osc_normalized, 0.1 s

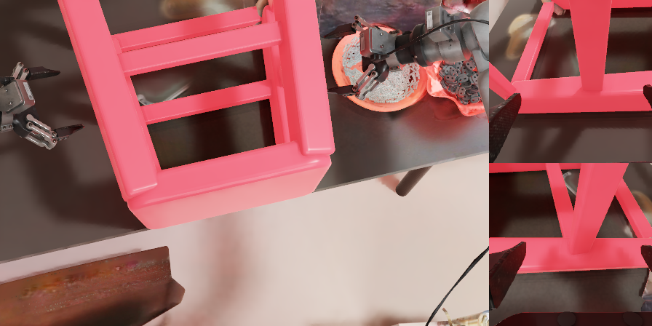R 664 -113 788, 15 80 -59, 98 -5 19, 99. L 603 328 800, 42 -68 -61, -90 -40 -17, 100. Camera 144 44 1755, 33 -1 -94, -3 -100 0

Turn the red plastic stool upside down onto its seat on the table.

[0.008, 0.018, 0.000, 0.002, 0.023, -0.005, -1.00, -0.015, -0.014, -0.018, 0.004, 0.022, 0.009, -1.00]
